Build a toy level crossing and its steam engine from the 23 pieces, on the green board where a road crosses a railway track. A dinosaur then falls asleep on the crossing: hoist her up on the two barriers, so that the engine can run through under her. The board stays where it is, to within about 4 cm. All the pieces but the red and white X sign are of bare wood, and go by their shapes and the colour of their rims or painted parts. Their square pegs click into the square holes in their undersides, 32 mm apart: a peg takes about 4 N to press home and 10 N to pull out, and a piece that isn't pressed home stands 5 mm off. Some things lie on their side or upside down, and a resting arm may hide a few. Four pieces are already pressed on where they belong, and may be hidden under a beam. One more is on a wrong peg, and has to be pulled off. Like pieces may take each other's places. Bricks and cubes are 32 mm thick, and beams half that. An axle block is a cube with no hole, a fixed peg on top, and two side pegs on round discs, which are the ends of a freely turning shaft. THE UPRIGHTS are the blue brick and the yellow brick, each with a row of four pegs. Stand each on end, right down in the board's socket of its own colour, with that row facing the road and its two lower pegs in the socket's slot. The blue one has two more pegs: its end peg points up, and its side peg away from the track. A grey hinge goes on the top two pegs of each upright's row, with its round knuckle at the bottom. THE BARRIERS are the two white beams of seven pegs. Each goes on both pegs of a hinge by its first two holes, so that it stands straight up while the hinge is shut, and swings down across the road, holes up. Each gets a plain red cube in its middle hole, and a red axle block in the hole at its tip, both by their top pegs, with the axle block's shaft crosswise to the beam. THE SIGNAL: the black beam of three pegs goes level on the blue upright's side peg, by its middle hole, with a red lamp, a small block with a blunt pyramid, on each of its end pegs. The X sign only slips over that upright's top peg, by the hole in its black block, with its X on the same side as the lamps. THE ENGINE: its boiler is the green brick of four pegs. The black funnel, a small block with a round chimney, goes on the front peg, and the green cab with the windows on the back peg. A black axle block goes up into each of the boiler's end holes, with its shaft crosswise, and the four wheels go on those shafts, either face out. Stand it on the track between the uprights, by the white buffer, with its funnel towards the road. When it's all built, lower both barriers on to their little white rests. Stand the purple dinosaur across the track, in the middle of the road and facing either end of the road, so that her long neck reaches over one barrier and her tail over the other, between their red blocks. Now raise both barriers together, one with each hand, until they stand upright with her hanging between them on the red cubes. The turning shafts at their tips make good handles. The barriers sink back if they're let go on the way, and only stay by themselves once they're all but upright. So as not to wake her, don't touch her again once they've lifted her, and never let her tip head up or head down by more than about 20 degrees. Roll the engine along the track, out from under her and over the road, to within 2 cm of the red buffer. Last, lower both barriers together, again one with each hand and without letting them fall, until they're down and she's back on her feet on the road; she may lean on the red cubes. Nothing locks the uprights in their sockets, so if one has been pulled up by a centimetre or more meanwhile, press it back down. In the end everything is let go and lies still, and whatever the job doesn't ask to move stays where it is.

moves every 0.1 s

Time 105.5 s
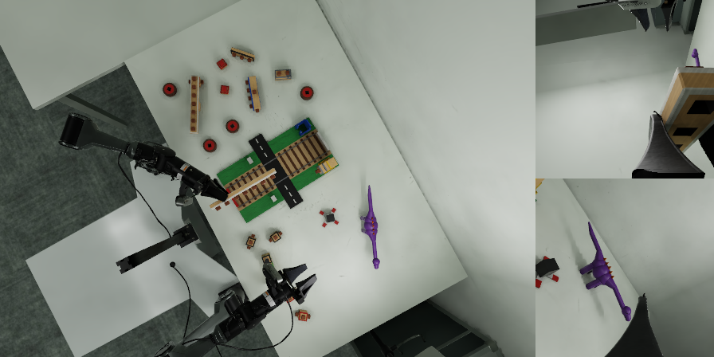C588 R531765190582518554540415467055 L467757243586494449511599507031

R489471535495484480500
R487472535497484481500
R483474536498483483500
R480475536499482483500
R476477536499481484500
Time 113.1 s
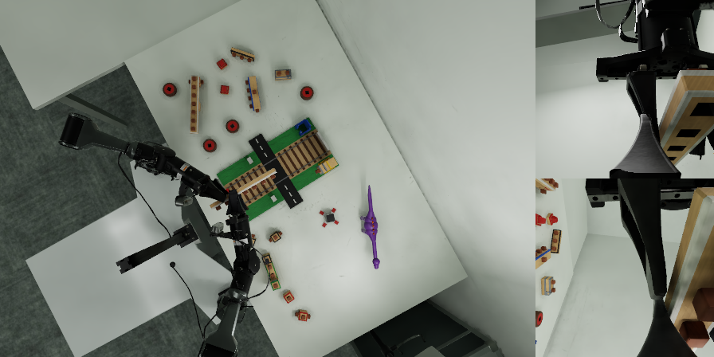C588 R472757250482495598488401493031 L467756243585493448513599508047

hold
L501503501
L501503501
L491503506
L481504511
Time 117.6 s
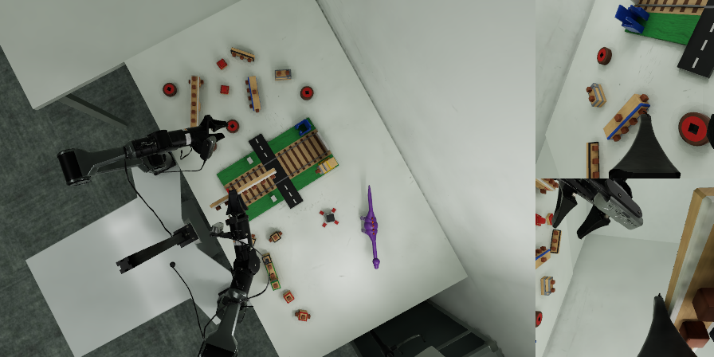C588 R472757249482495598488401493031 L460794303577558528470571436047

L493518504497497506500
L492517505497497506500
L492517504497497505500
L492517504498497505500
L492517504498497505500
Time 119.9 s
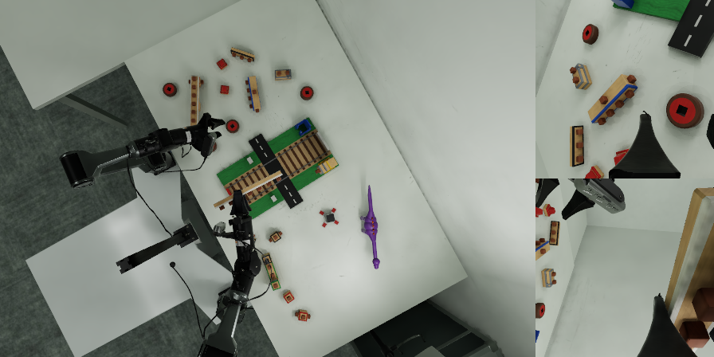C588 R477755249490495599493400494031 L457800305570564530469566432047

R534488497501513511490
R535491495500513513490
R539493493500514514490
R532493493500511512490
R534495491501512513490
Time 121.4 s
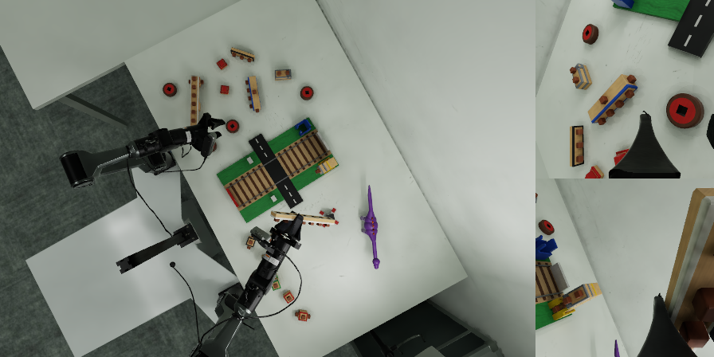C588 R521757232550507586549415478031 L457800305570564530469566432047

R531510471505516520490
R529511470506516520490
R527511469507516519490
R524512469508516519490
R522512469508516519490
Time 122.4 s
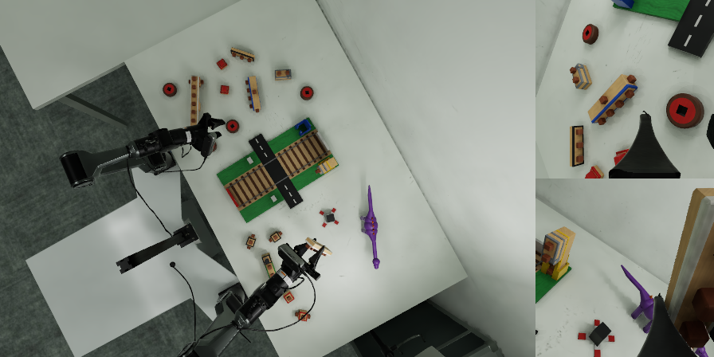C588 R540767208574527561566455440031 L457800305570564530469566432047

R512514470511515518490
R510514470511515517490
R509514470512516517490
R508514470512516516490
R507514470512516516490
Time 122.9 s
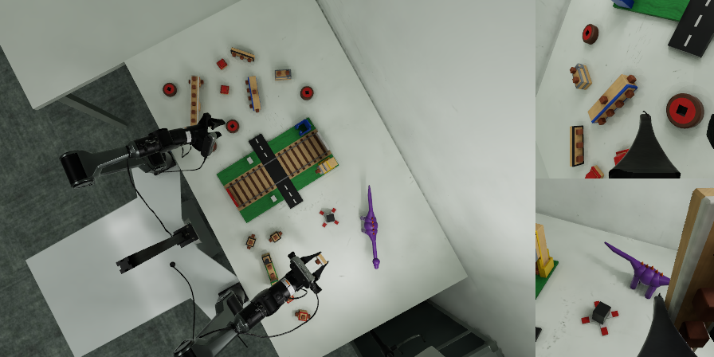C588 R544773196579536549558479421031 L457800305570564530469566432047

R505513470512516515490
R504513470512517515490
R503513471512517514490
R502514471512517514490
R501509480509512509490
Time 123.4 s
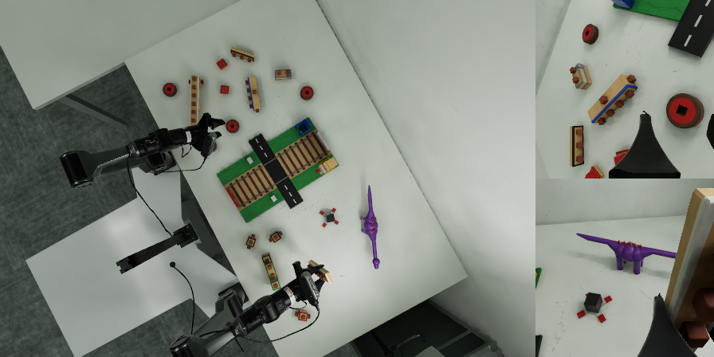C588 R546778185581545538541504409031 L457800305570564530469566432047

R500508482508512508490
R499507483506511507490
R499508482506511507490
R500506487503508505490
R500505489503507504490
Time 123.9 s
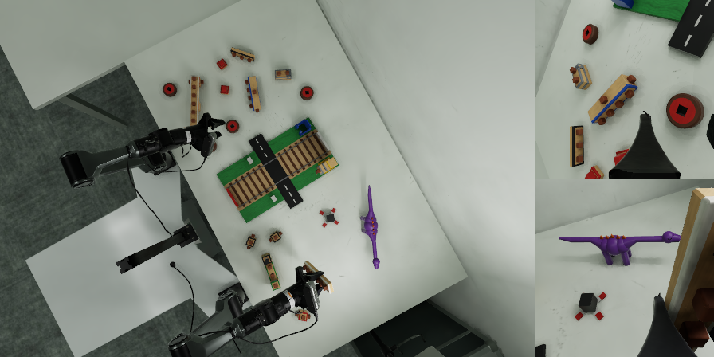C588 R545781179581550531527516405031 L457800305570564530469566432047

R500504490502506503490
R499504489503506503490
R499504489503506503490
R499504489503506503490
R500504489503506504490
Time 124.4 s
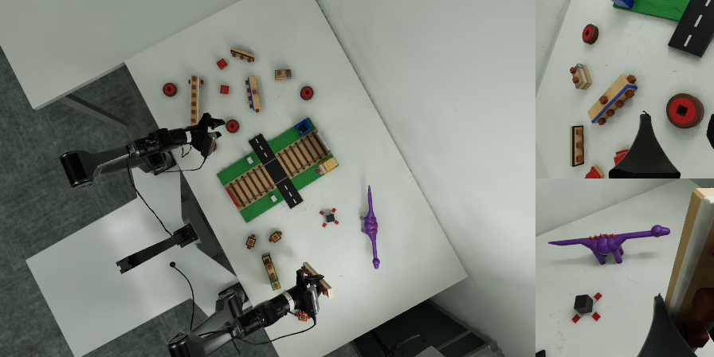C588 R545783175581552527518522404031 L457800305570564530469566432047

R500503492502505503490
R500501495500503501490
R500500497
R500499498
hold
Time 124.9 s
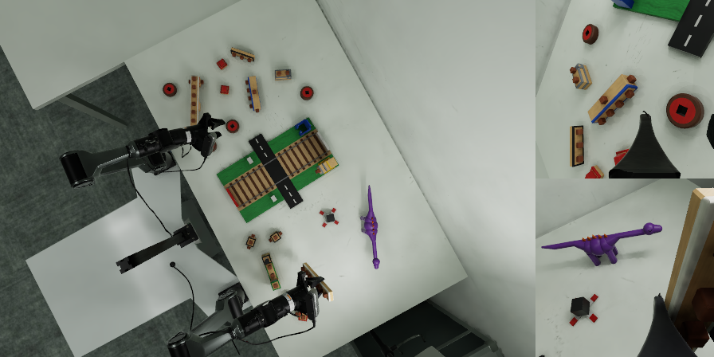C588 R545783173581553525514524404031 L457800305570564530469566432047

hold
R498504491503505504490
R497509483508511507490
R495513477511516510490
R493515476513518511490
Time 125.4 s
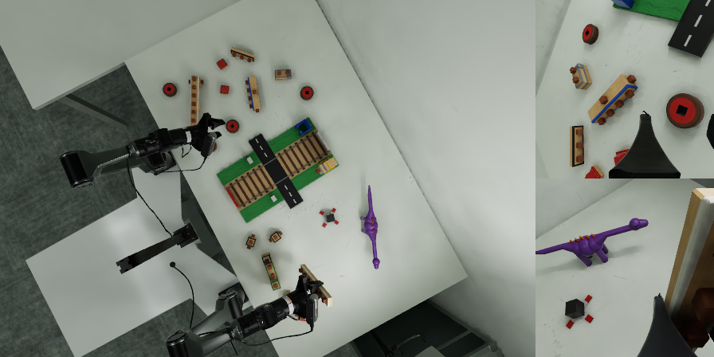C588 R544786169579557520502531405031 L457800305570564530469566432047

R492515476514519511490
R491515477514519511490
R490514479515519511490
R489514480515519510490
R488515482516519510490
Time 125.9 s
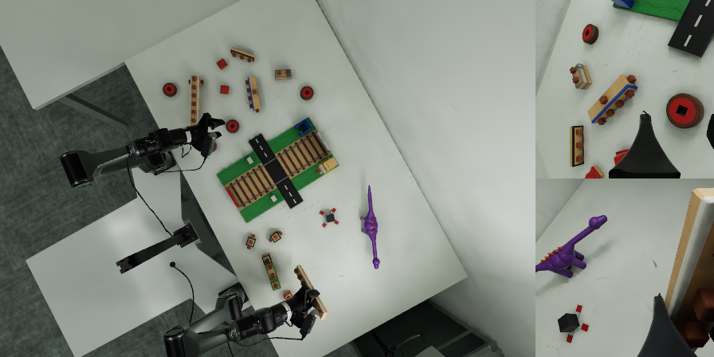C588 R540791159575566511473545415031 L457800305570564530469566432047

R488515483516518510490
R487515485516518510490
R487514487516518509490
R486514488515518509490
R486514488516519509490
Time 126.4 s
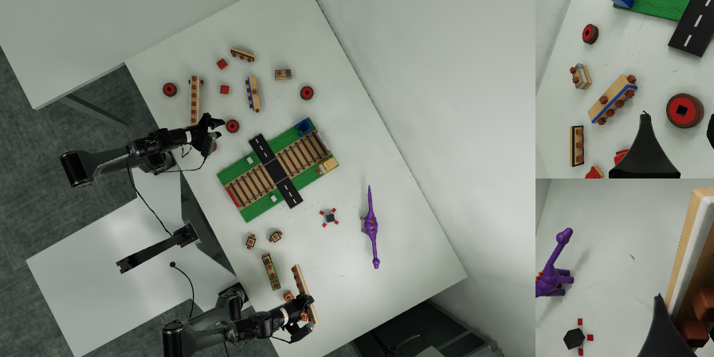C588 R535797153568573507447555435031 L457800305570564530469566432047

R486513490516519509490
R485513491516519509490
R485513493517519508490
R485513494517519508490
R485513495517519508490
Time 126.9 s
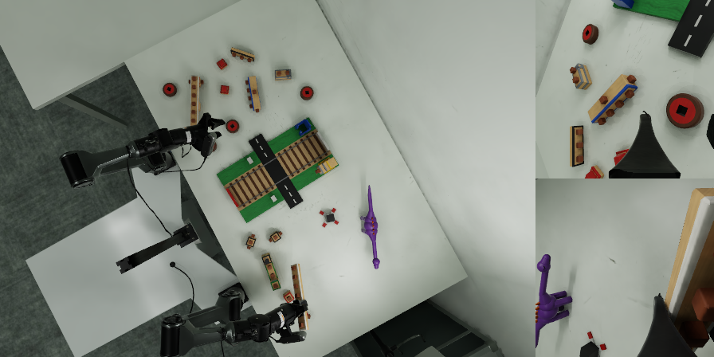C588 R529802150562579506428559464031 L457800305570564530469566432047

R485512496517519508490
R485512497517518508490
R485511499517518507490
R486511500517518507490
R486510501517519507490
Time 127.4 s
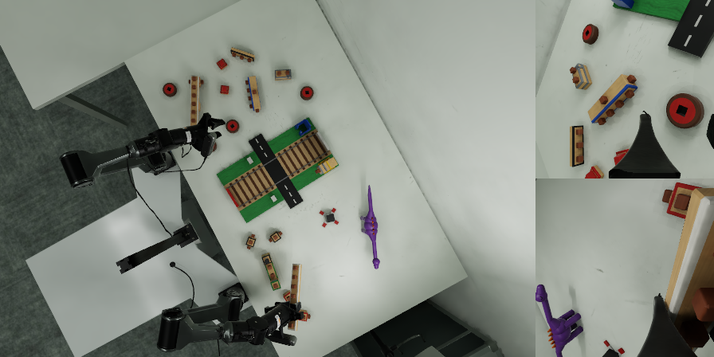C588 R524806148556582508417556496031 L457800305570564530469566432047

R486510502517519507490
R486510503518519507490
R487510503518519507490
R487509504518519507490
R488509505518519507490
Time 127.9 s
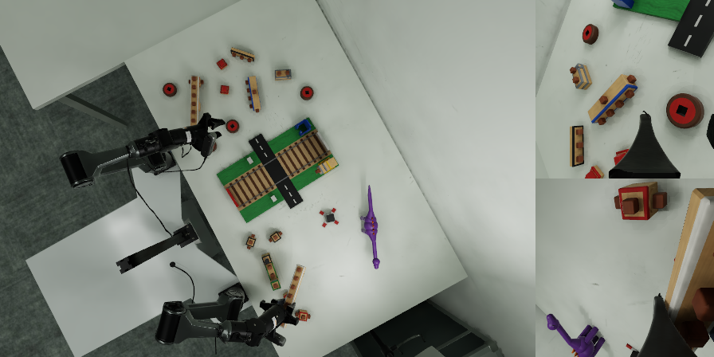C588 R519809148552585513416547529031 L457800305570564530469566432047

R488509506518519506490
R489508507518518506490
R490508507517518506490
R491508507516517506490
R491508507515516505490
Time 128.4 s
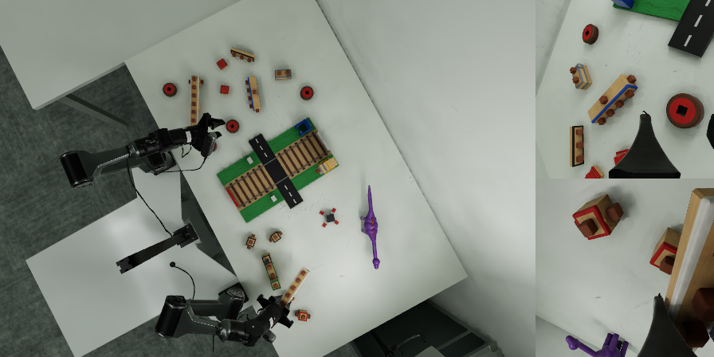C588 R515812150549585518424532556031 L457800305570564530469566432047

R491508507514515505490
R492508507513513504490
R495505506510509503490
R496506504508507503490
R497504503506504502490
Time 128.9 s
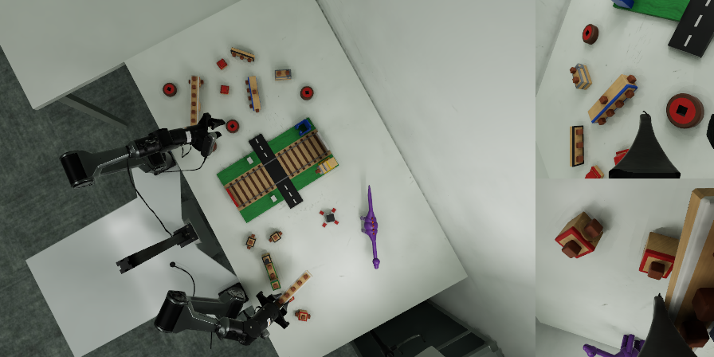C588 R513814151550584520432524569031 L457800305570564530469566432047

R497504503504503502490
R498503504503501502490
R498502504503501502490
R498502504503500502490
R498502504502500502490
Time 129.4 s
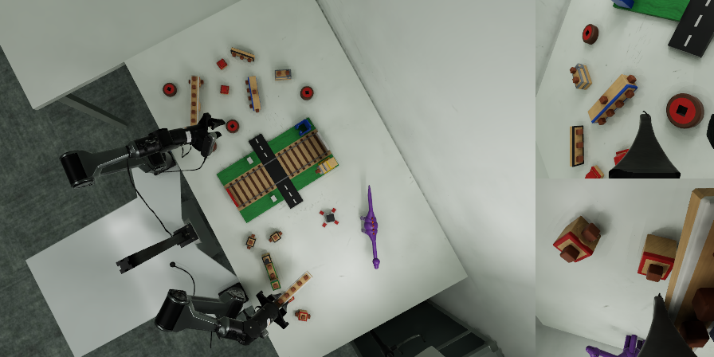C588 R513814151550584520433523571031 L457800305570564530469566432047

R499502503
R499502502
hold
hold
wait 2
R500506494501503500490
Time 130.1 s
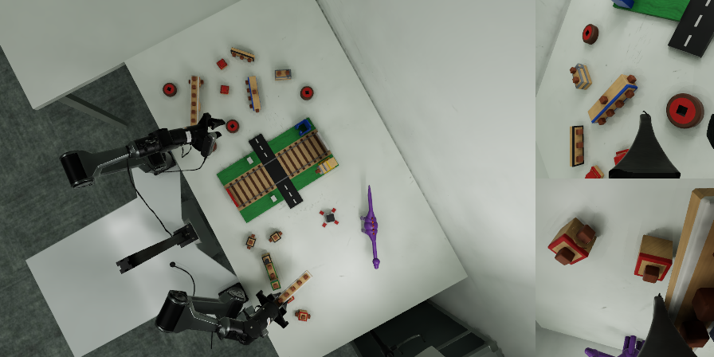C588 R512815151549585521433521572031 L457800305570564530469566432047

R499512489501506500490
R500510490501504500490
R501504493
R502500495
R502499497
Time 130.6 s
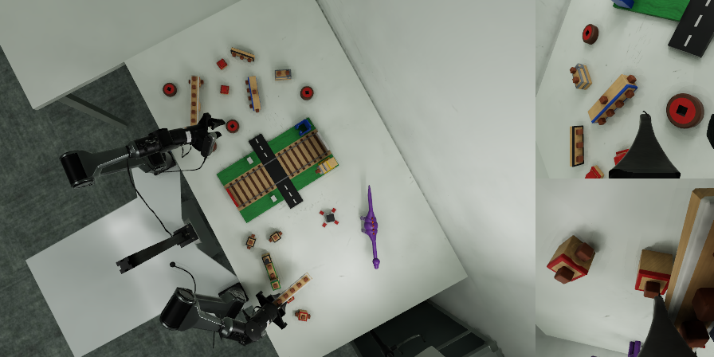C588 R512818150549585522436518574031 L457800305570564530469566432047

R502499497
R501500498
R501499498
R501499498
R501500498
R501499498
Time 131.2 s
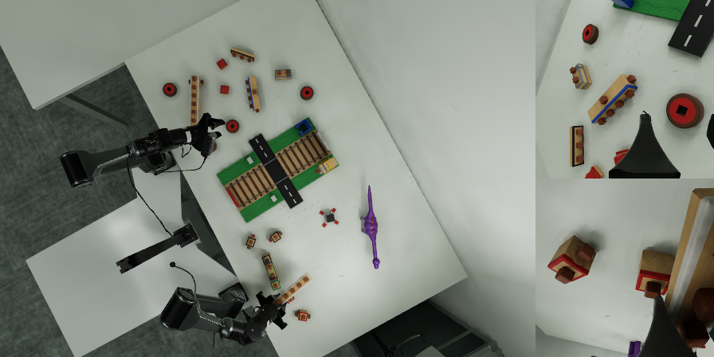C588 R512818150549585521436518574031 L457800305570564530469566432047

hold
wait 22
R502493502502501501490
R504486504504501503490
R504486506507501505490
R502489509509500507490
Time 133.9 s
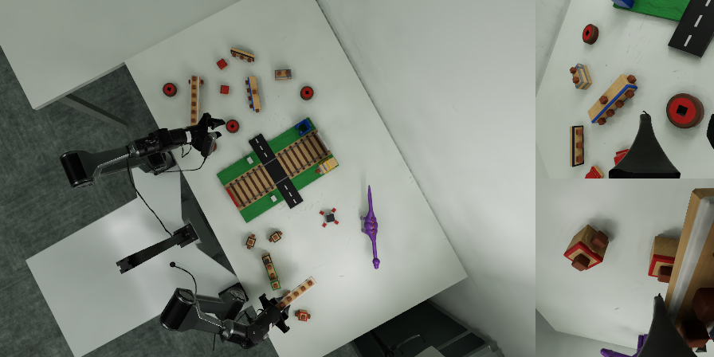C588 R515813149550584522438517577031 L457800305570564530469566432047

R502494511511500509490
R502497512511501509490
R503499512511501510490
R503500512511501510490
R504502512512501511490
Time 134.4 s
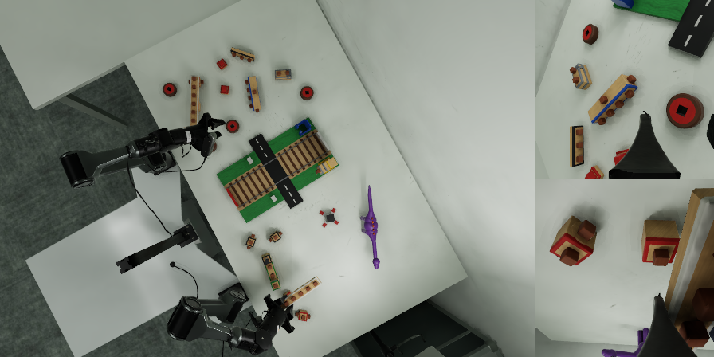C588 R517811151542585531439502579031 L457800305570564530469566432047

R504504512512501511490
R502504511510501509490
R501505510508501507490
R500508509507500506490
R500509509506500505490
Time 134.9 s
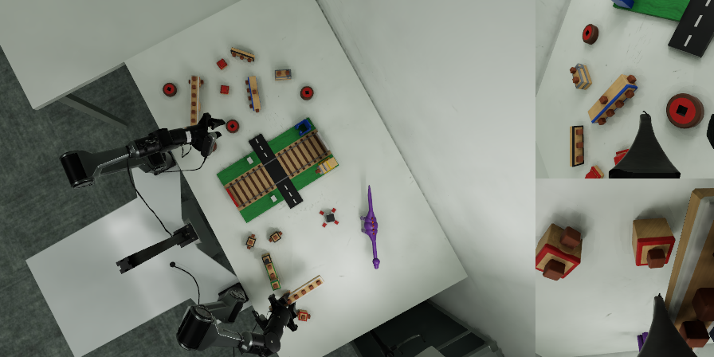C588 R519813153535586538441489580031 L457800305570564530469566432047

R500509508505500505490
R501509507505500504490
R500508506504500503490
R500505505503500502490
R498504505
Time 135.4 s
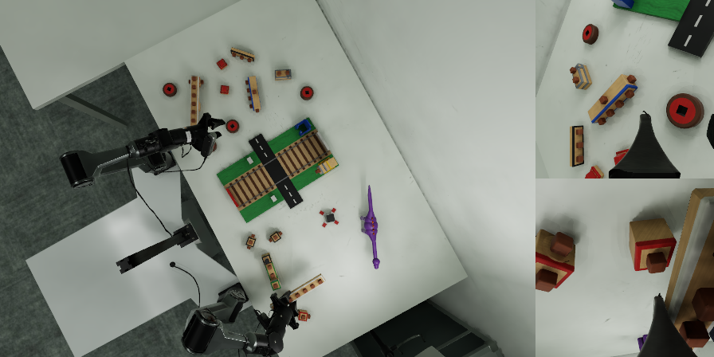C588 R520815154533585540442485580031 L457800305570564530469566432047

R497504505502500502490
R497504505502500502490
R497504505502499502490
R497503504502499502490
R497502503
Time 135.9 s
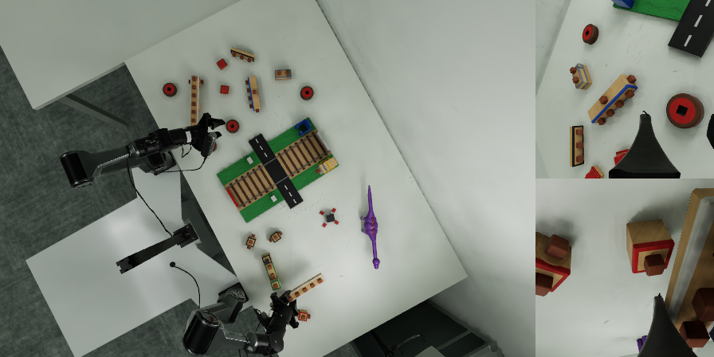C588 R520816154533585541442484580031 L457800305570564530469566432047

R498501502
R498500502
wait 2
R495503496
R492506490
R488509484
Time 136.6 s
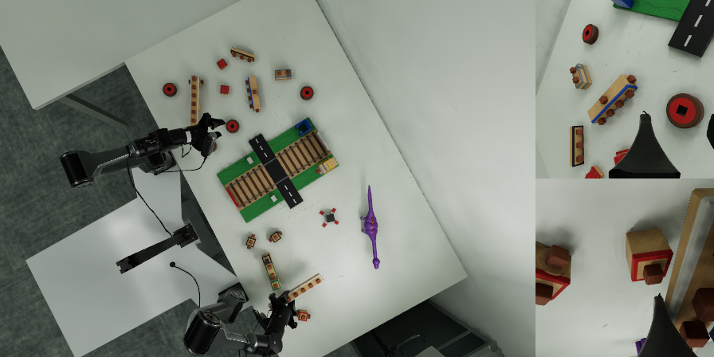C588 R518817153532585542442483579031 L457800305570564530469566432047

R487510480500500501490
R487511480
R487511481500498501490
R490508488
R492508490
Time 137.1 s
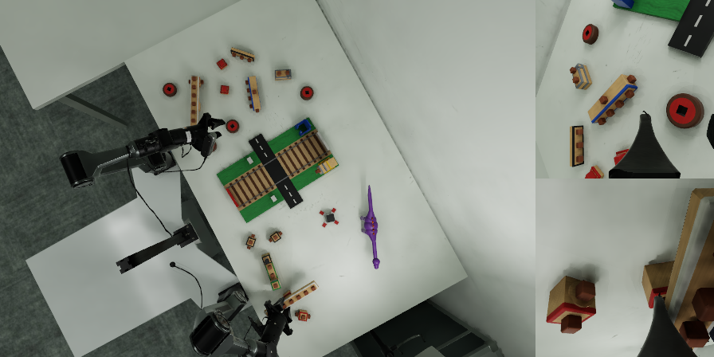C588 R514821146532585542442482579031 L457800305570564530469566432047

R493509491
R494507493
R496504495
R497502497
R498502497
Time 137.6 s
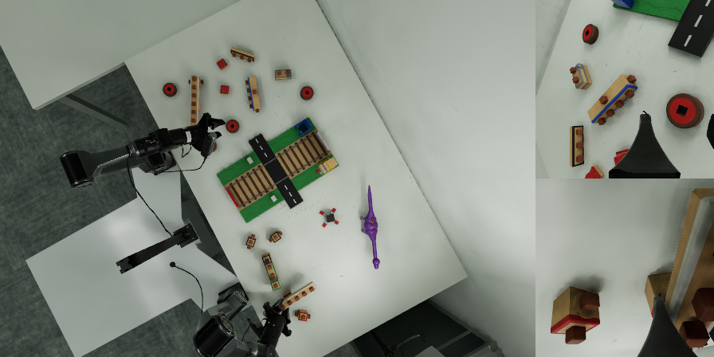C588 R513822145531585543441482579031 L457800305570564530469566432047

R498502497
R498504498
R498505500
R499506500
R500506500
R501504499
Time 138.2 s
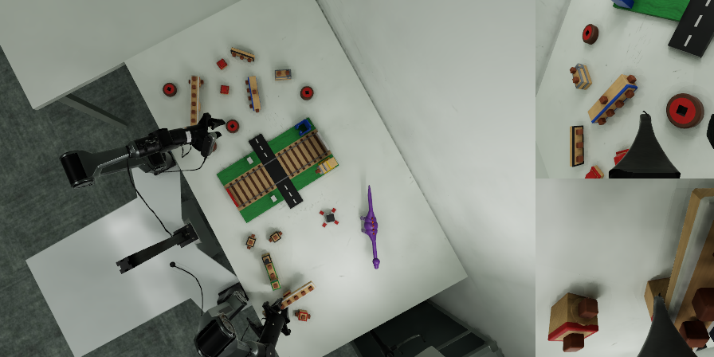C588 R513824145530585543441481578031 L457800305570564530469566432047

R500504499
R501503500
R501502501499502500490
R501502502
R501502503
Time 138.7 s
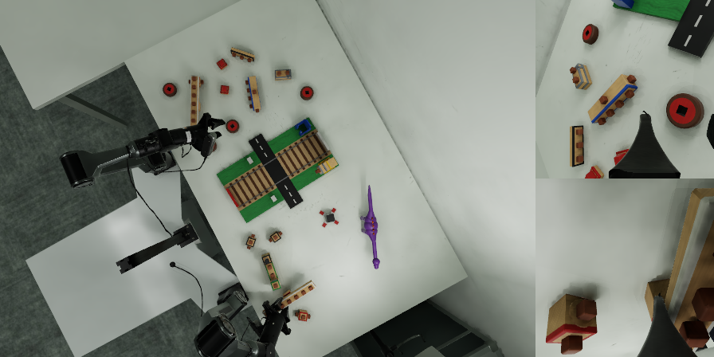C588 R513824145531585543441482578031 L457800305570564530469566432047

R501502503
R500503503
R500503502
R499502501
R499502500497501501490
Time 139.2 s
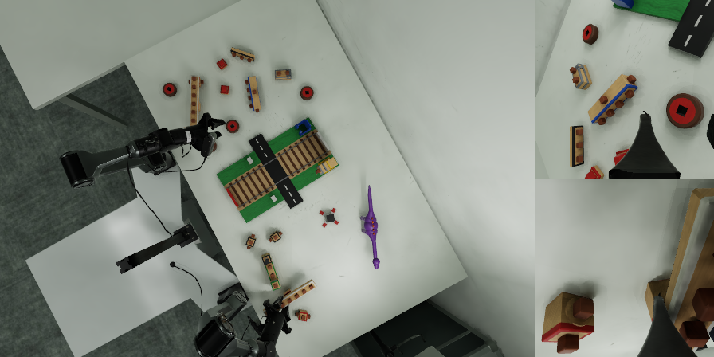C588 R513824146531585543441482578031 L457800305570564530469566432047

R498502500496501502490
R498502499494501502490
R498501498494501502490
R498501498494500502490
R498501498494500501490
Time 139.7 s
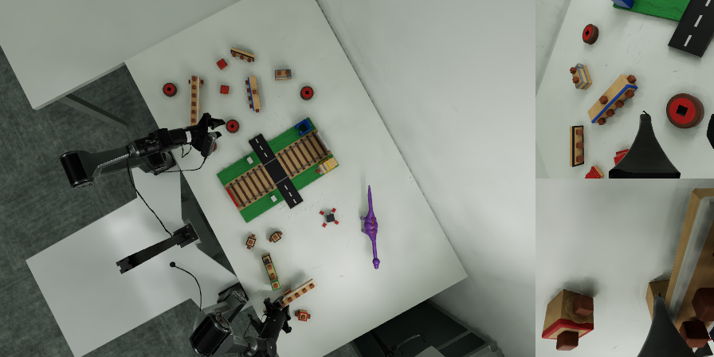C588 R514824147530587538442485580031 L457800305570564530469566432047

R498501498493500501490
R498501497493500501490
R498501497493500501490
R499501497493500501490
R499500497493500501490
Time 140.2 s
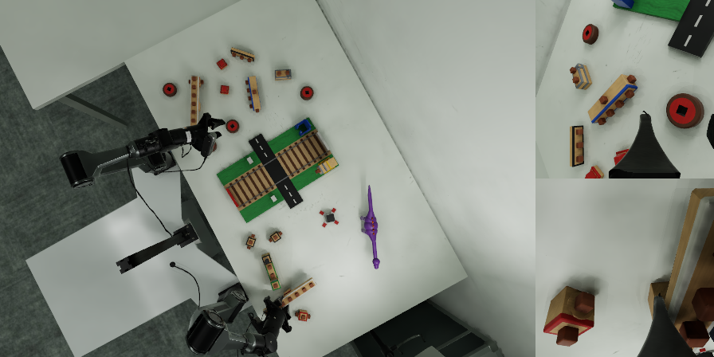C588 R513824146529590531442491581031 L457800305570564530469566432047

R499500497493500502490
R499500497492500501490
R499500497492500501490
R499500496492500501490
R500500496493500501490
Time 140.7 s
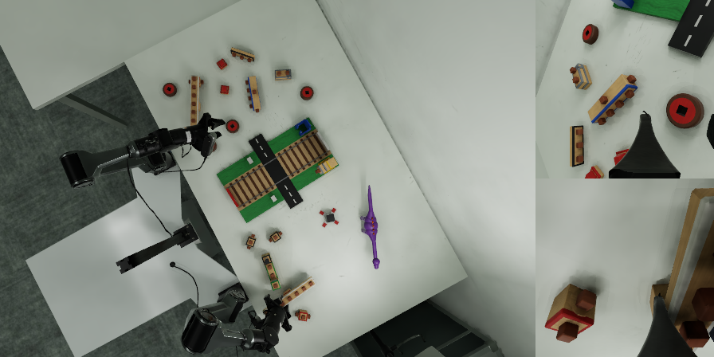C588 R513824146527593524442496581031 L457800305570564530469566432047

R500500497495500501490
R499500497496500500490
R500500497
R500500497
R499501497
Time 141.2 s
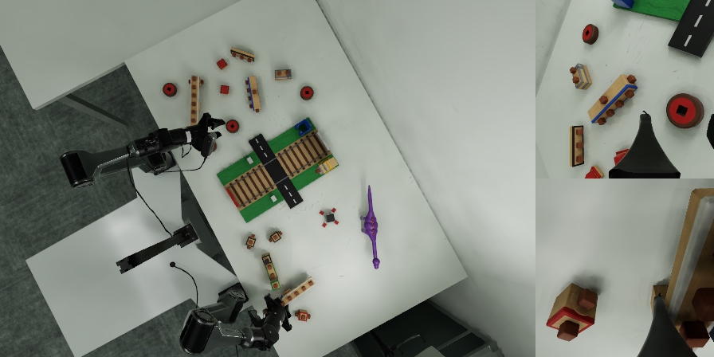C588 R513824146527594521442498581031 L457800305570564530469566432047

R499500498
hold
hold
hold
R498503500500500501490
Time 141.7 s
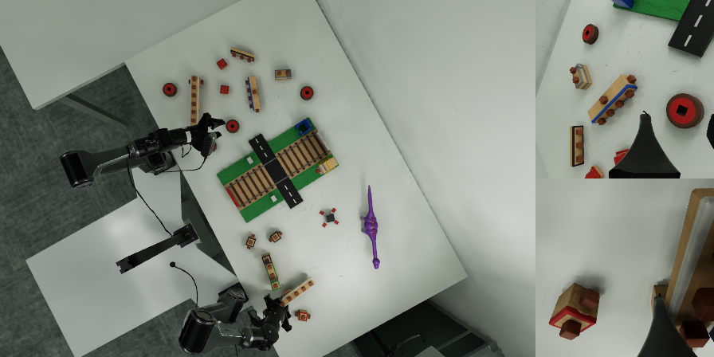C588 R513824146527594520442500581031 L457800305570564530469566432047

R497506501501499502490
R496508502
R495509502
R496507503
R496506503
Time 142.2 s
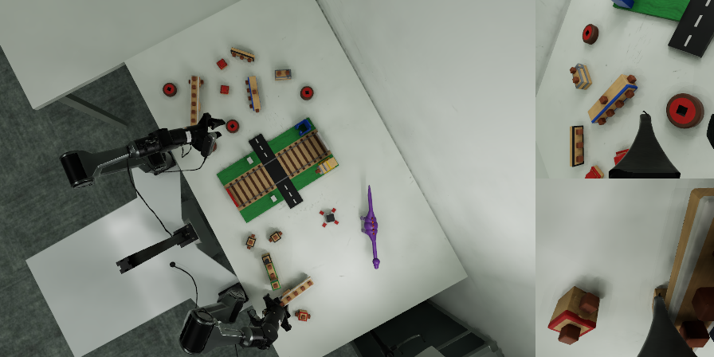C588 R513825145528594519441501581031 L457800305570564530469566432047

R497504503
R497504503
R497504503
R497504503
R497504503
R497504503
R497504503
R497504503
R497504503
R497504503
R497504503
R498497502
R500490502
R502486505502501501490
R505482507
R511479512
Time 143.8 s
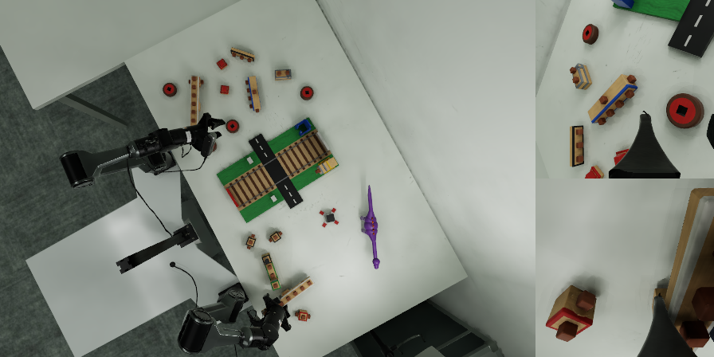C588 R512823147525595519442499581031 L457800305570564530469566432047

R514477516
R512483512
R508488507
R505492504
R505493503
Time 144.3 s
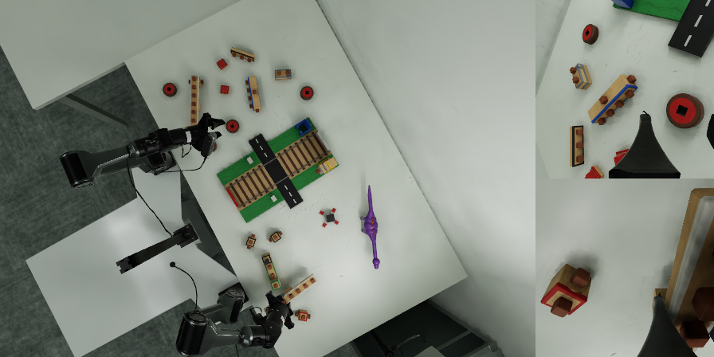C588 R514820149525595519442499581031 L457800305570564530469566432047

R505493502
R505493502
R504494502
R502496502
R501498501
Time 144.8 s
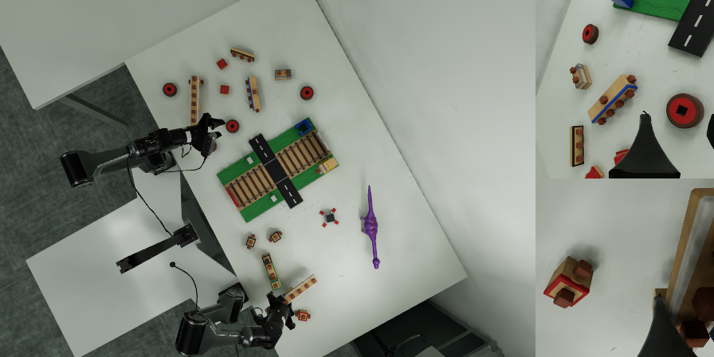C588 R515818150526595520441499581031 L457800305570564530469566432047

hold
hold
hold
R503491500500496498490
R506482500500492497490
R509477499501486497490
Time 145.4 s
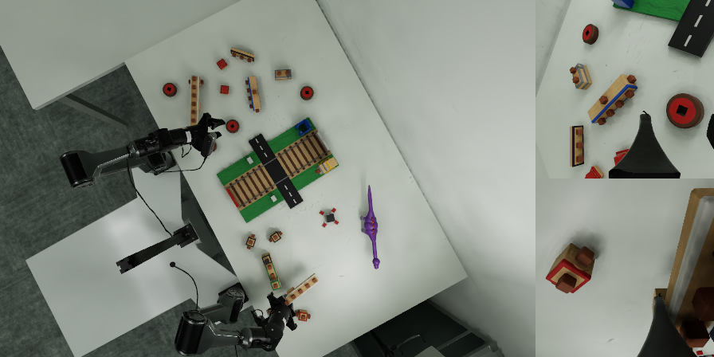C588 R517814150527594521437500578031 L457800305570564530469566432047

R510478498501482497490
R511483498501478497490
R512488498501476497490
R513493497502476496490
R514495496502476494490
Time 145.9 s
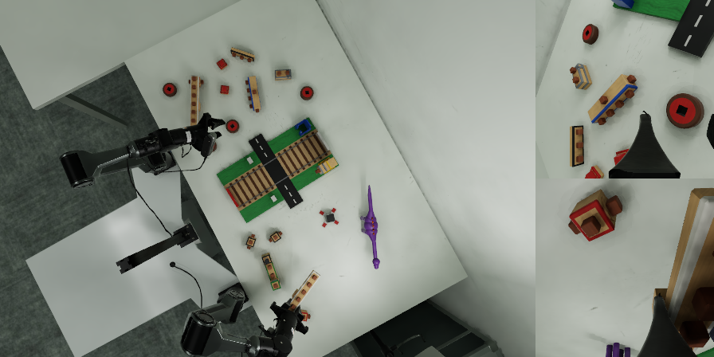C588 R522807149525592531417504556031 L457800305570564530469566432047

R515499495503477493490
R516502495503477492490
R517506493503479491490
R515509493502481491490
R512509493502485493490
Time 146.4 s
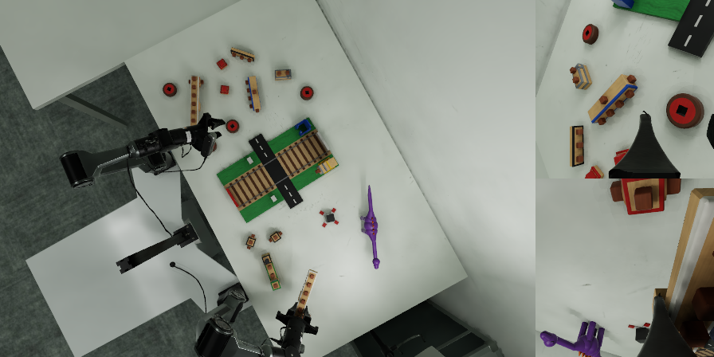C588 R529808146525588541406513530031 L457800305570564530469566432047

R508510495501490495490
R505511497501494497490
R503512498501496498490
R502512497500498498490
R501513497500498499490
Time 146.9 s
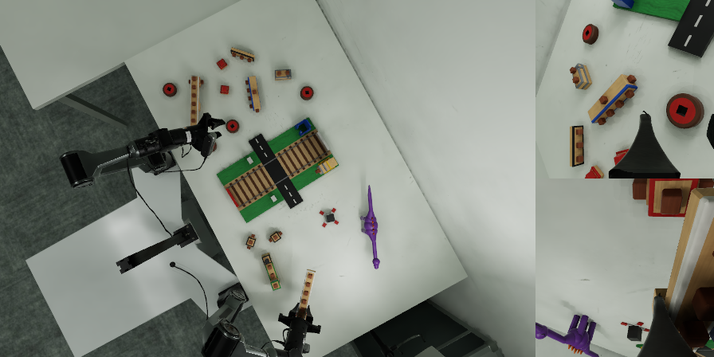C588 R531811145525586545404517522031 L457800305570564530469566432047

R500514497500498499490
R500512497
R500509498
R499507498
R498506498
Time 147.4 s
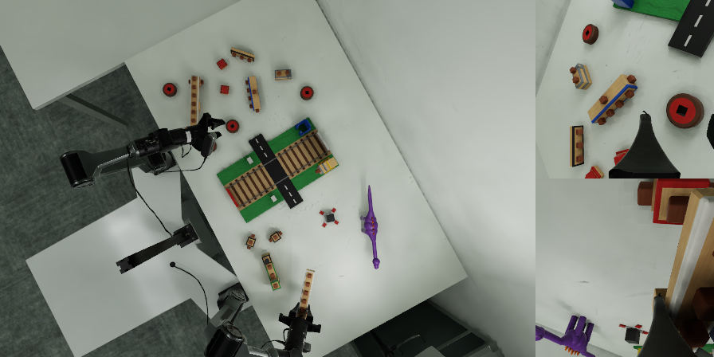C588 R532813145525585545404518520031 L457800305570564530469566432047

R498506498
R498506499
R499504499
R500502499
hold
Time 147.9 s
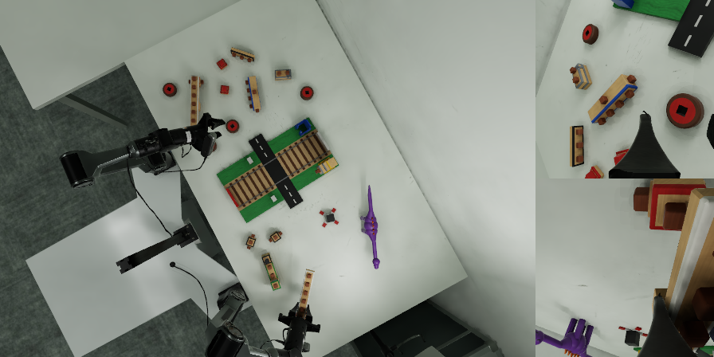C588 R531814145525586545404518520031 L457800305570564530469566432047

hold
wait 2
R504504504500499500490
R509508508500497500490
R509511508500497500490
R508511507500497499490
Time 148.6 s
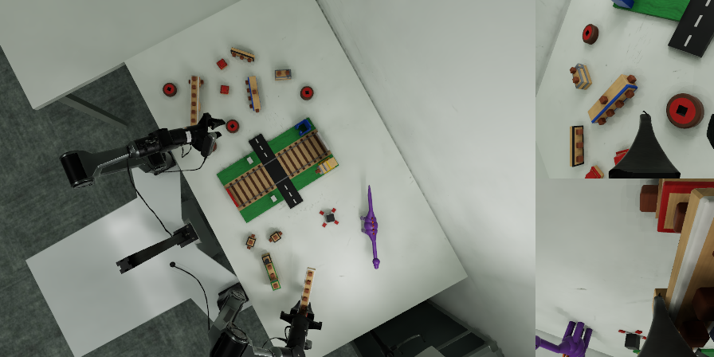C588 R533817146524586546403517519031 L457800305570564530469566432047

R505507504
R502503503
R501501503
R500500503
R500502503
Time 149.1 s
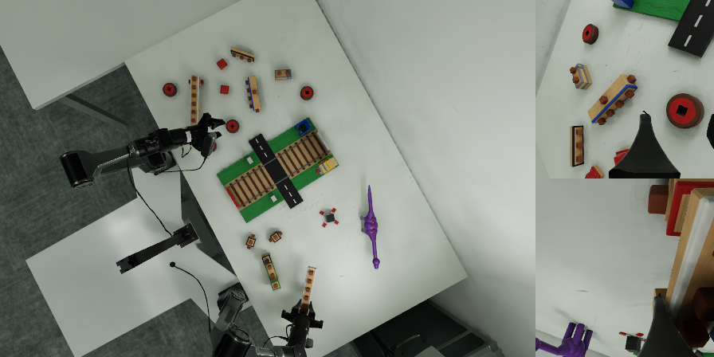C588 R534819146525585546403518519031 L457800305570564530469566432047

R500504503
R501505502
R501505502
R501503502
R500502502
